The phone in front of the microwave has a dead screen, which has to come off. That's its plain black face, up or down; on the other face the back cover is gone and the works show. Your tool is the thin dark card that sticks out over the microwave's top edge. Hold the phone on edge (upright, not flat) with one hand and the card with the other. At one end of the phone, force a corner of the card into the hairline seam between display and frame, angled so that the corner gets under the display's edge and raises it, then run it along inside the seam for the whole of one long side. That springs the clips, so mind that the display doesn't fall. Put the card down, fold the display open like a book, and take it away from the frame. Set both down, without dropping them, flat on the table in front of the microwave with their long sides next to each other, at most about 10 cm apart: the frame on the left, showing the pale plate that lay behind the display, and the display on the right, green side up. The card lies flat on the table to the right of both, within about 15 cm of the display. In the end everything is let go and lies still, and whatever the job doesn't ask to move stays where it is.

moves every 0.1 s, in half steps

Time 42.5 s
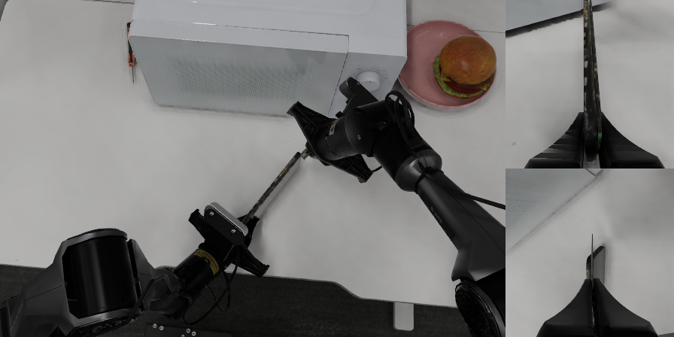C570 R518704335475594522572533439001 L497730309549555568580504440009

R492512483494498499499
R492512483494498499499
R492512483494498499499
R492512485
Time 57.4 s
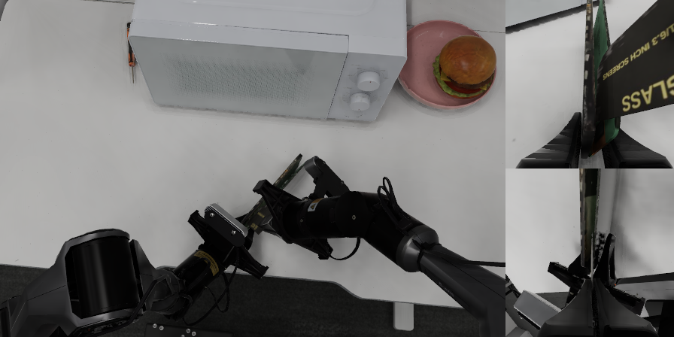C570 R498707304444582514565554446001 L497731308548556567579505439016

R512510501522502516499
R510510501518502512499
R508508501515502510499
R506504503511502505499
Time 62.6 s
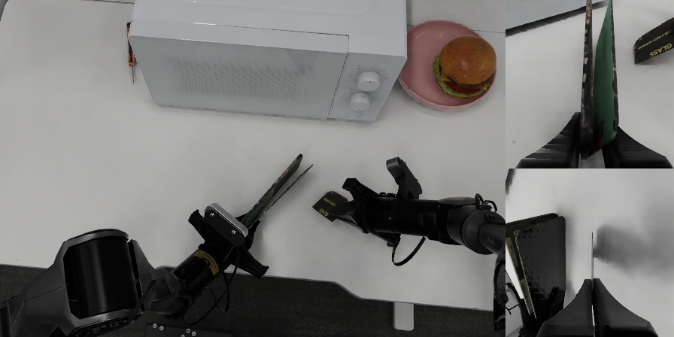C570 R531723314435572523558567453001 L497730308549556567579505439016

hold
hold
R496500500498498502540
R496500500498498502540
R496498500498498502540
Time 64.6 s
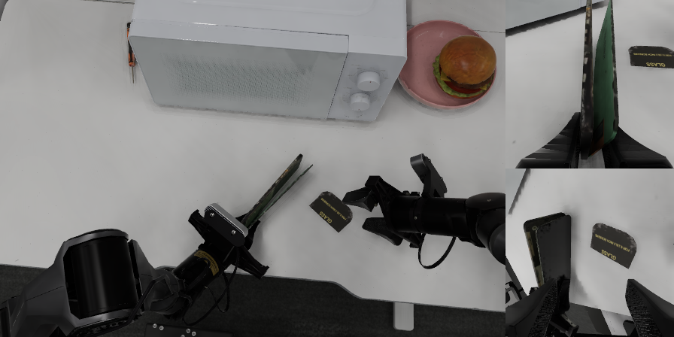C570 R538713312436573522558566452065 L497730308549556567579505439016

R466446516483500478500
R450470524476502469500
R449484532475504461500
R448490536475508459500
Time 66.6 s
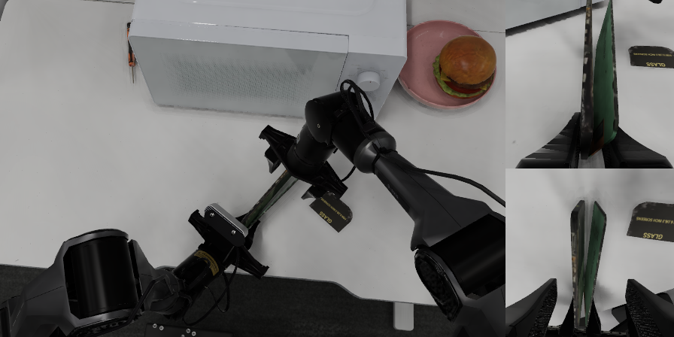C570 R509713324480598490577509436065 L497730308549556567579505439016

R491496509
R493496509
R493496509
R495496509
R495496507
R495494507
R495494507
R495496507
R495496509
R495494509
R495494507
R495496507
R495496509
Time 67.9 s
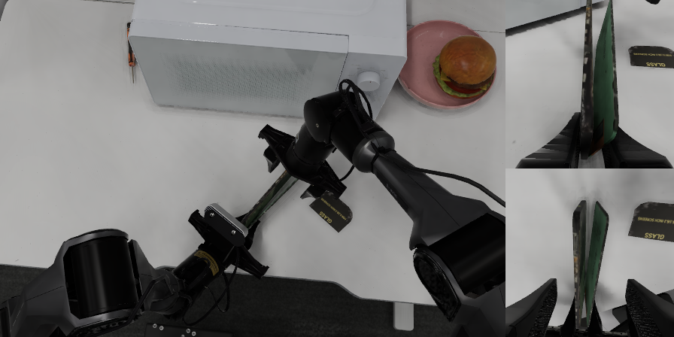C570 R509713324480598491577509436065 L497730308549556567579505439016

R496498504506502501460
R498500502506504501460
R500504498508506503462
R500502496509510505481
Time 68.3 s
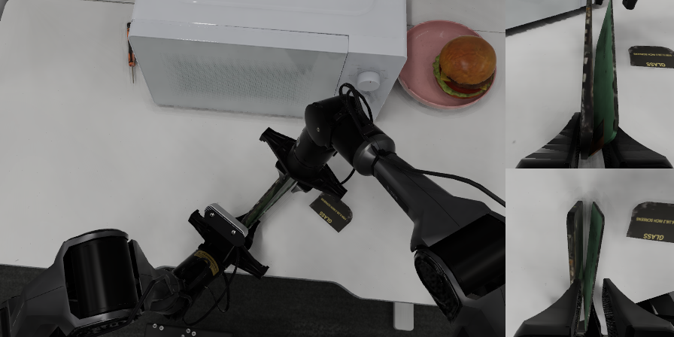C570 R509715323480598491576510435016 L497730308549556567579505439016

R500500496511510507493
R500500496511512509500
R500502498511512509500
R498504498511512509500
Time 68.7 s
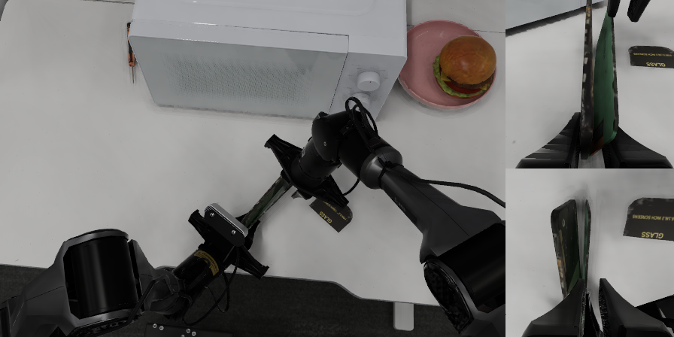C570 R510717321477597495572514432013 L497730308549556567579505439016

R495510505509508507500
R491516509507506505500
R491510511506504503500
R493516509
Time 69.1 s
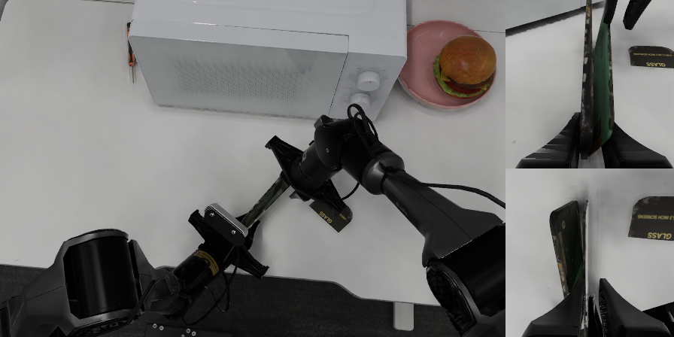C570 R509718322475597499570518431013 L497730308549556567579505439016

R495522507
R496528504
R498532502
R500536498
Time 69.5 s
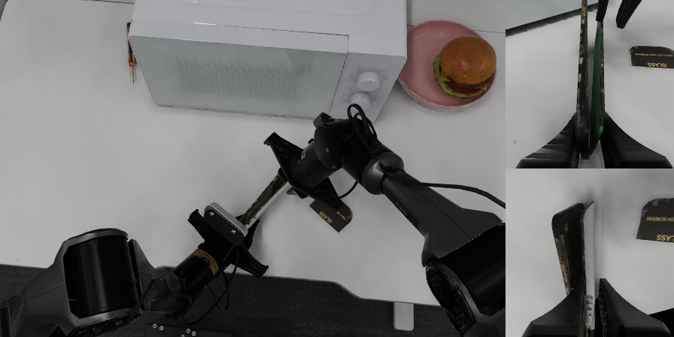C570 R508718324473596502569521430013 L497730309548556568580505440016

R500542496
R501544494496498496500
R505544489493498495500
R507544487493498493500
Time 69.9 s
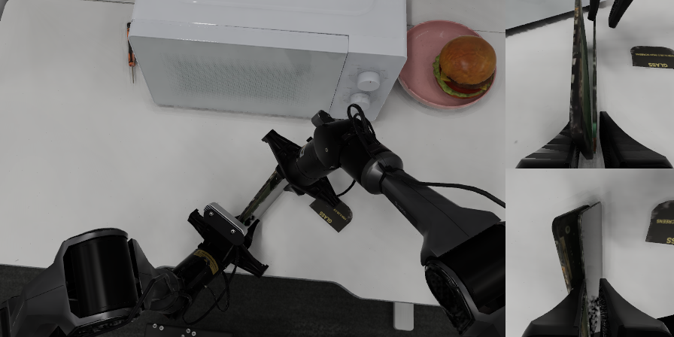C570 R507718326471595504568524431013 L497730309548556568580504440016

R510544483491498493500
R510544481491498491500
R512544481489498491500
R512542479489498491500
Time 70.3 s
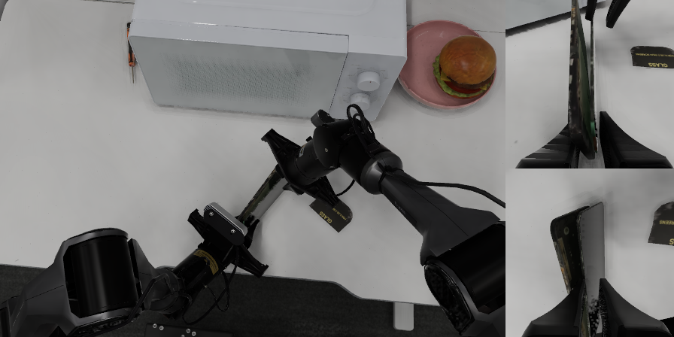C570 R507718326470595505568525431013 L497730309548556568580505440016

R512542479489498491500
R512542481489498491500
R512542481489498491500
R512542481489498491500
R512542481491498491500
R512542481491498491500
R512542481491498491500
R512542481489498491500
R500500500500500500500
hold
R500504500
R502506500
R502506500
R502506498
R502506498
R502506498
R502506498
R502506498
R502504498
R502504498
R502504498
R502504498
R502504500
R502504498
R500504498
R500504498
R500504498
R502504498
R502504498
R500504498
R502504498
R502504498
R500504498
R504504496
R505506493
R509506491
R511506489
R515506488
R513504490
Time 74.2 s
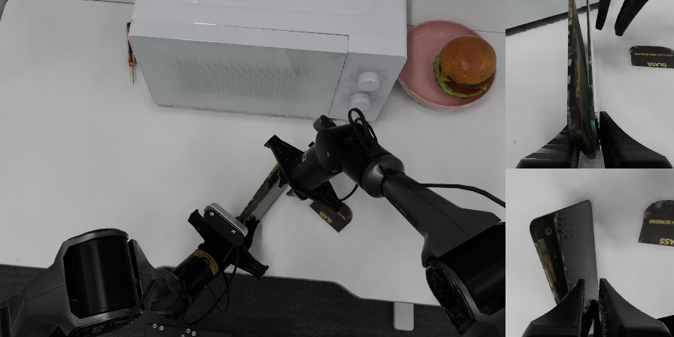C570 R509720323472596503569522431013 L497730309548556568579505439016

R506494501
R501488506
R497480508506502503500
R497476508506502503500
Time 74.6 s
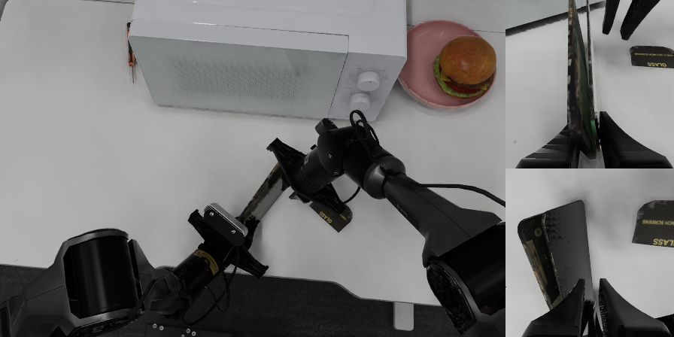C570 R509721323472596502569521431013 L497730309548556568579505439016

R497472508504500502500
R497470508
R491472511495496495500
R489472511490492487500
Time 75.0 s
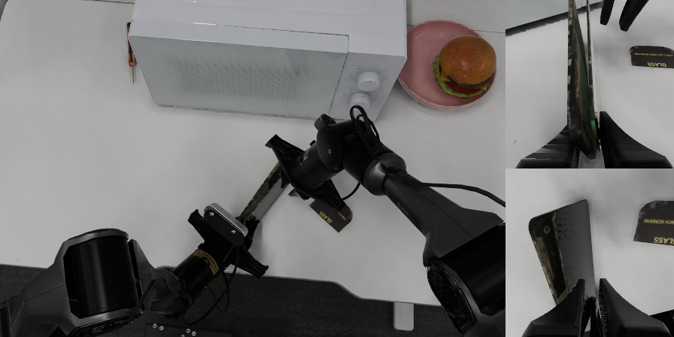C570 R509718324474596500571520432013 L497730309548556568579505439016

R487478510486492484500
R488486503486492484500
R490490501488492485500
R492490501491494489500
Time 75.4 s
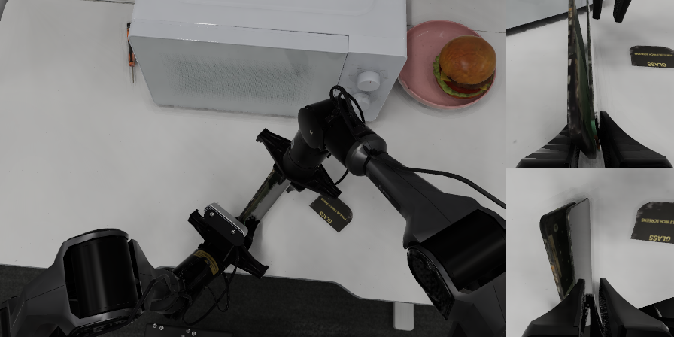C570 R508718324482598492575508434013 L497730309548556568579505439016

R494490503495496493500
R494490503
R495490505
R495490505
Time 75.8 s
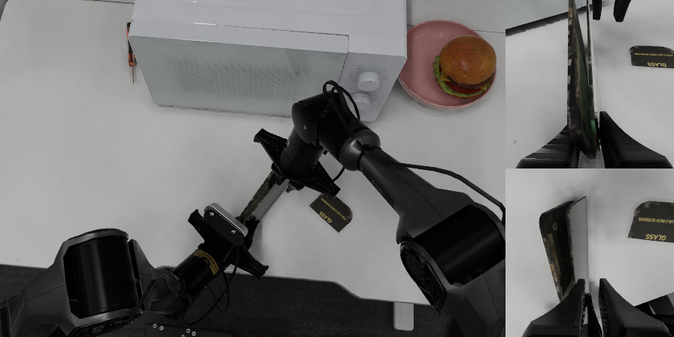C570 R508718324485598488576504436013 L497730309548556568579505439016

R495490505
R495490505
R495490505
R495490505
R495492505
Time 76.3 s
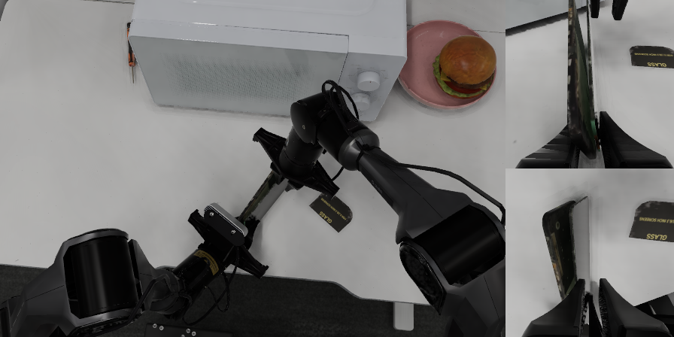C570 R507717324485598488576504435013 L497730309548556568579505439016

R496494502
R498496502
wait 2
R503498508
R504498514
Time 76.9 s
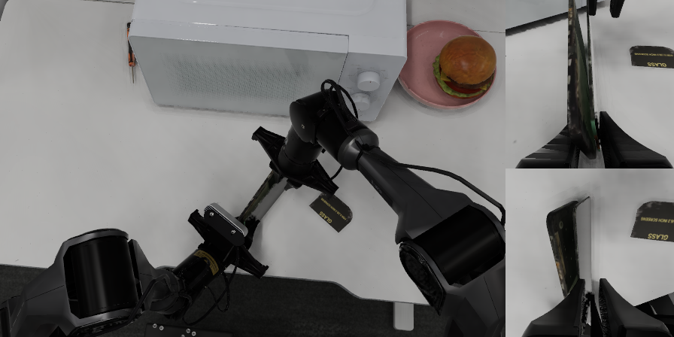C570 R507717325485598489576505436013 L497730309548556568579505439016

R509498521
R511500525
R512502521
R512502521
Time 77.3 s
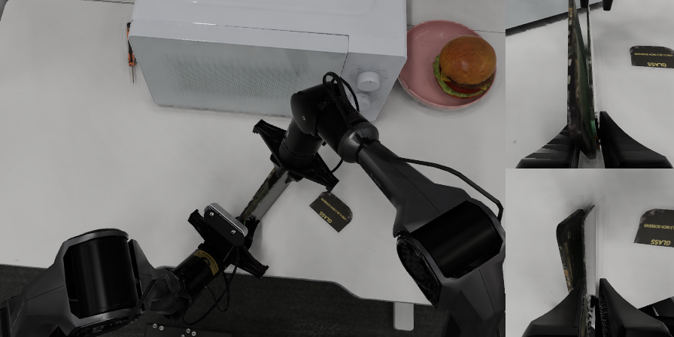C570 R507716328485598489576505435013 L497730309548556568579505439016

R510502519
R510502521
R510502515
R510502515
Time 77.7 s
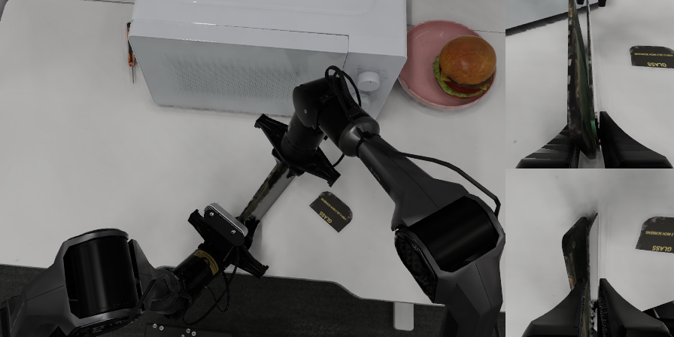C570 R508716330485598489576505435013 L497730309548556568579505439016

R510502517
R510502517
R509502511
R509500505
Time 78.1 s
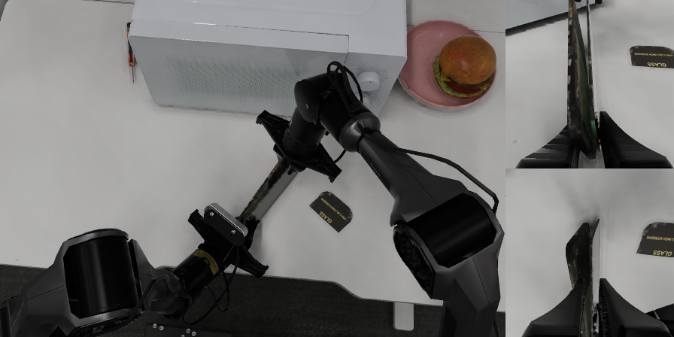C570 R509717332485598489576504435013 L497730309548556568579505439016

R506500503
R506500503
R506500503
R507500505
R507500505
R506500503
R504502504
R504502504
R504502504
R504502504
R504502504
R506504503
R504508502
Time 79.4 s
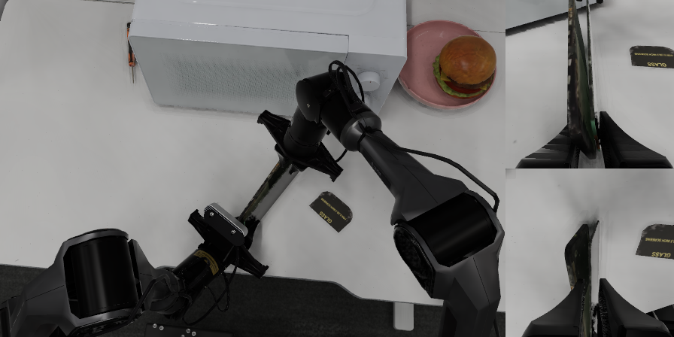C570 R509717332485598489576504436013 L497730309548556568579505439016

R504512500
R502516498
R502520498
R502522500
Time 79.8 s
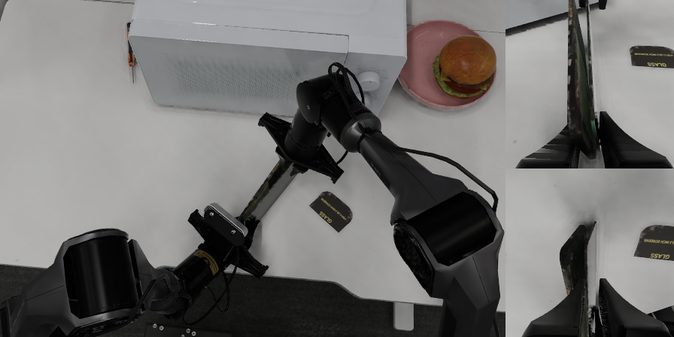C570 R510718332485598488577504436013 L497730309548556568579505439016

R502522500
R504526498
R507532493
R509536491
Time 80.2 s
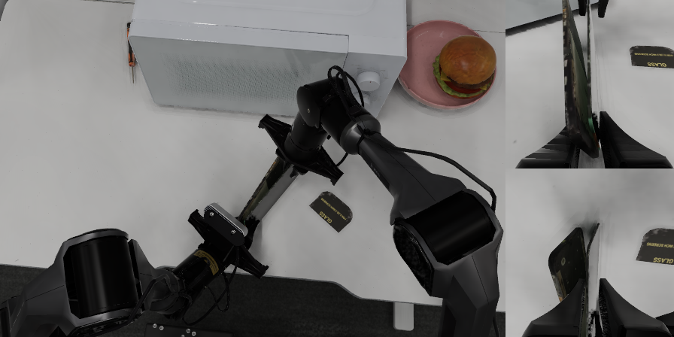C570 R510721331485598489577504436013 L497730309548556568579505439016

R507528493
R504520496
R504518498
R504514498
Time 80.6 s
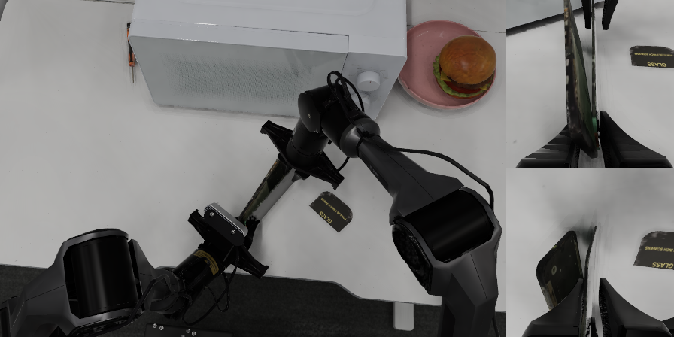C570 R511724331486598488577504436013 L497730309548556568579505439016

R502510498
R500506498
R500506498
R500506498
R500504500
R500504500
R500504498
R500504498
R500504498
R500504498
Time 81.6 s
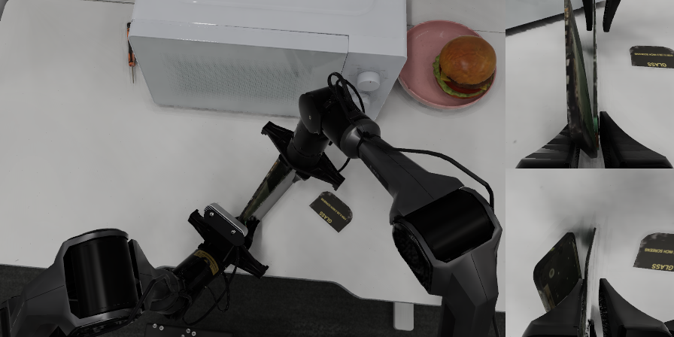C570 R511725330486598488577504436013 L497730309548556568579505439016

R500504498
hold
hold
hold
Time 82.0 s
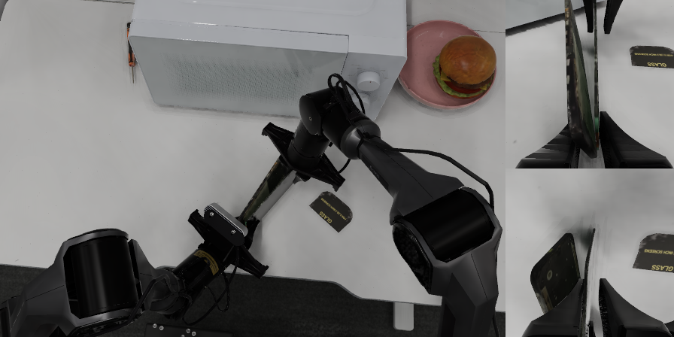C570 R511725330486598488577504436013 L497730309548556568579505439016

hold
hold
R498500500500502500495 L500500500500500500511
R498500500498502500495 L500500500500500500511
R500500500500504500493 L500500500500500500505
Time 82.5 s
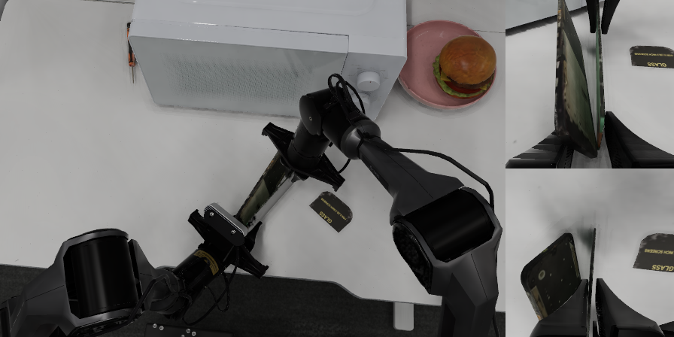C570 R511725330486598488577504436004 L497730309548556568579505439026

R502500500500506502494
R506502499507504507500
R512500497512504515500
R518500498518502520500
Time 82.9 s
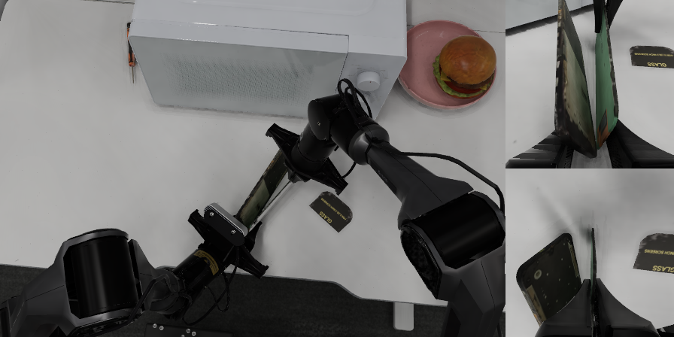C570 R512725330480598493575510434002 L497730309548556568579505439026

R522500501521500524498
R533498510526500529498
R546498517530498531498
R554496516532496531498
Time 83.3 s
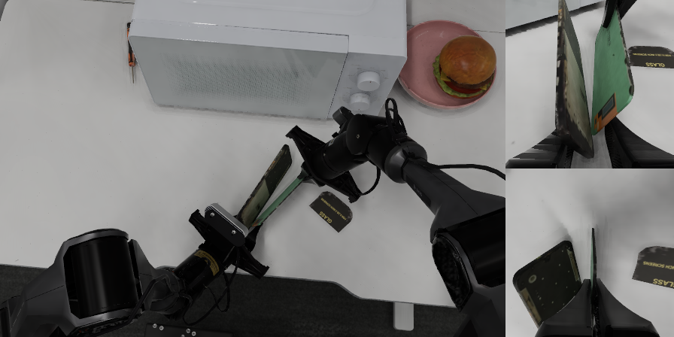C570 R517724331462592506568532434002 L497730308549556567579504439026

R554494512534494530498
R548492500531492525498 L500494504494496503500
R541492489527492521498 L501486508491492507500
R525490489520494516498 L507474511483490510500
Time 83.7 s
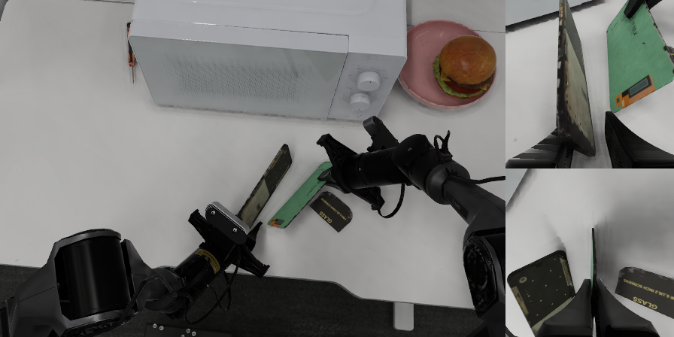C570 R526724330449585517563550441002 L497729309546559566580504441027

R514486496516498512498 L512466515481490512500
R508486501513498509498 L512468513483492510500
R504486502509500505498 L509474509485494510500
R500488502506500503498 L509478507487494508500
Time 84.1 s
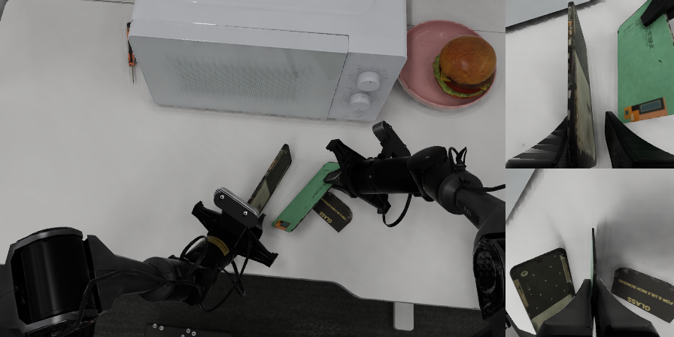C570 R528723329446581521562556444002 L499725311539567563583504445027

R498490502 L509478507489496507500
R498490502 L509480505491496505500
R500490504 L511480505491498505500
R500490504 L511480505490496503500
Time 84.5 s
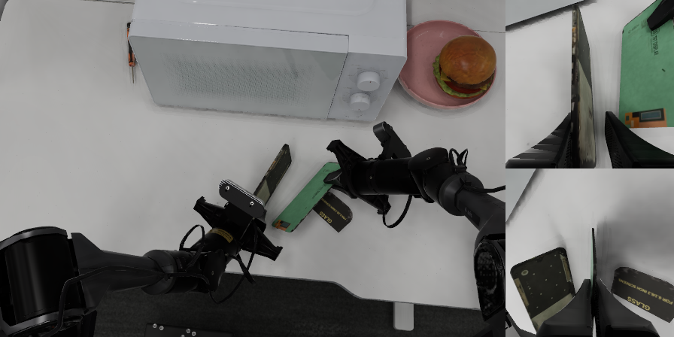C570 R528723329446581522561556444002 L499723312533572561585505447027

R498490504 L511482505494498501500
R496490502 L508486503
R496490502 L508488501498502498500
R496490502 L510488501
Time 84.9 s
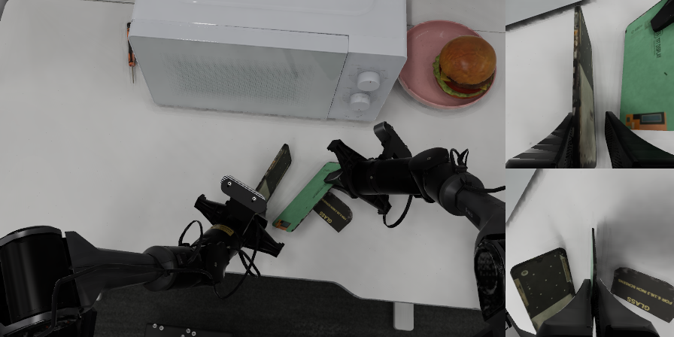C570 R528723329446581522561556444002 L499722313531575559586505449027

R496490502 L510488501
R496490502 L510488501
R496490502 L510488501
R496490502 L510488501
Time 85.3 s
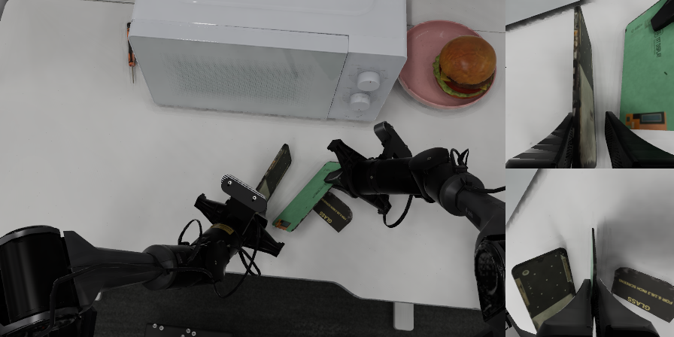C570 R528723329446581522561556445002 L499722313531575559586505448027

R498492502 L510490501
R498496500 L510490501
L510490501
L510490499
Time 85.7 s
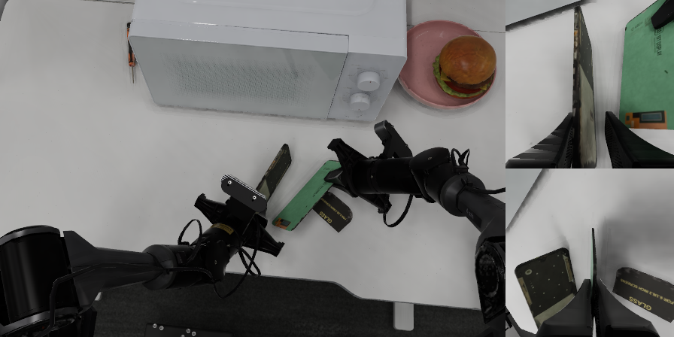C570 R528722329446581523561557445002 L499722313531575559586505448027

L510490499
L510490499
L508492499
L508492501
L506492501
L506492499
L506492499
L506494499
L506494499
L506494499
L506494499
L506494499
L506494499
L506494499
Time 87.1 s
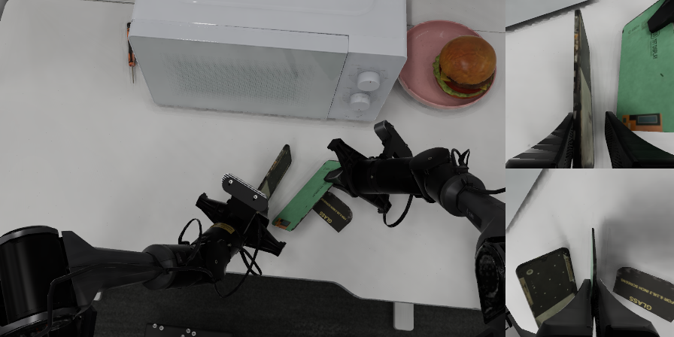C570 R528722329445581523561557445002 L500721313532575558585504448027

L504496500
L502498500
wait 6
L502498500500500500492
L500500500500500500492
L500500502500500500486
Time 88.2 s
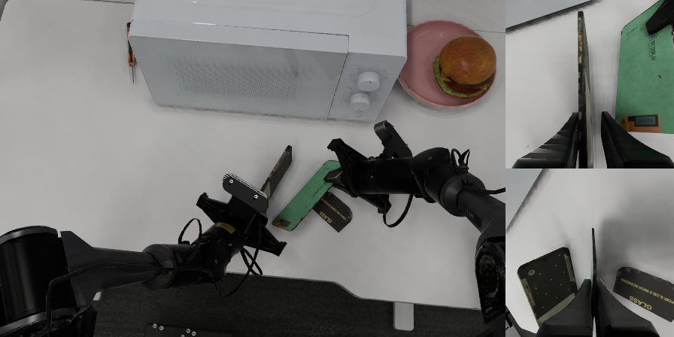C570 R528722329445581523561557445002 L501720313532574558585504448019

L498500502500500500488
L498500500498500498491
L496498502498498496494
L489490505492498485495
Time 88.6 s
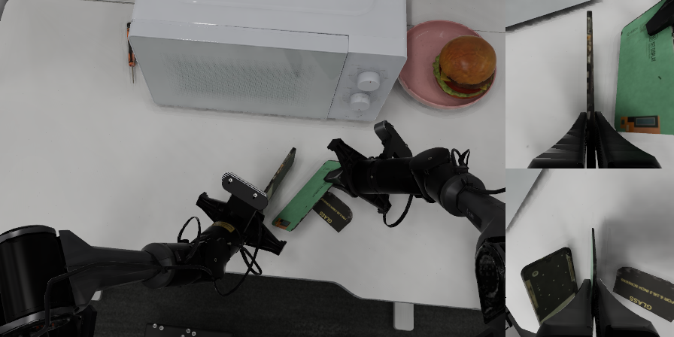C570 R528722329445581523561557445002 L500720313533575557586501448006

L481484508485498474495
R498500500500498502498 L465488508482492464494
L454496505481488462494
R482502502500490504498 L448504502481484460494
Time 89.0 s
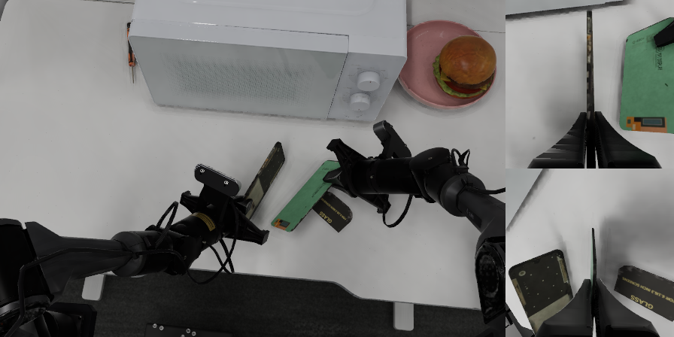C570 R527722329444580522561558446002 L493719315543574551587481454006

R468504504503482506498 L448506502483482458494
R452508506503474508498 L448502506485480453494
R442510505503468510498 L452498506484480451494
R438510505503466510498 L452498504484480451494
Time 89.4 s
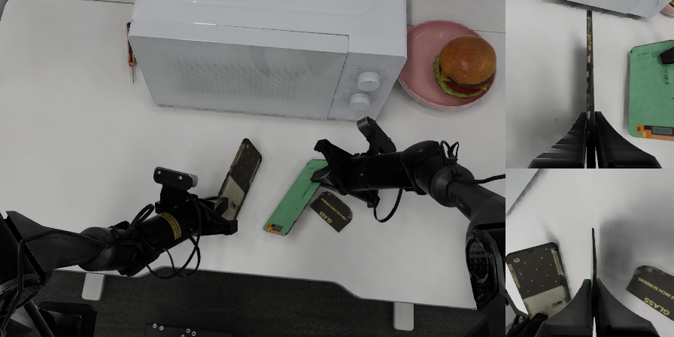C570 R521722329438577516565561456002 L483721316553568551585457469006

R440508505505466509498 L456500503485482455494
R458506505503476506498 L472500501490488467494
R464508502503480506498 L486502500495494476494
R466508504503482506498 L494504499498498484494
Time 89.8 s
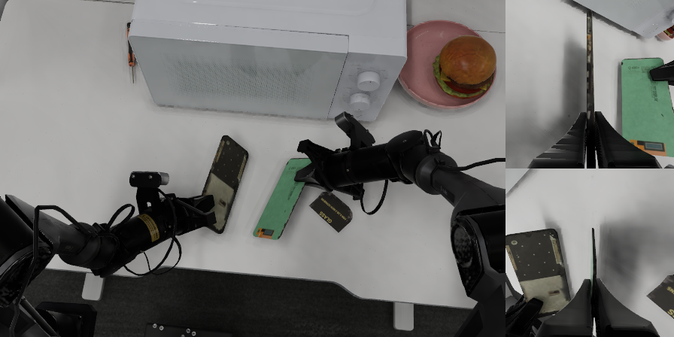C570 R514723328433574508568565466002 L477721317559562551579442479006

R468508502502480504498 L494506497499498488494
R470506503500484504498 L496504496499498490494
R480506502500490502498 L498502496499500494494
R486510502500490502498 L500502498
